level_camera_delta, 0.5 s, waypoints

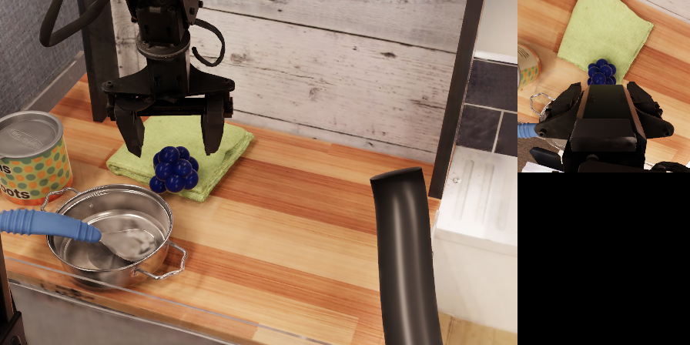R -70 396 513, 0 99 12, 100 0 3, 51. Camera 466, 0 65 76, 100 0 0

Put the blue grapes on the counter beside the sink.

R496539511500500500500
